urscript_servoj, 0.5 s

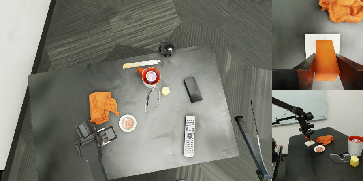R joints 15 95 63 -50 0 0, 304 79 67, 13 3 -99, 25 -97 0, 26. Camera 301 -119 1211, 16 -3 -99, -22 -97 -1
servoj([0.2539, 1.6522, 1.0963, -0.8723, -0.0005, 0.0033])
rq_move(177)

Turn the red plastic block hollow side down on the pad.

servoj([0.2538, 1.3592, 0.6811, -0.3700, 0.0023, 0.0044])
rq_move(195)
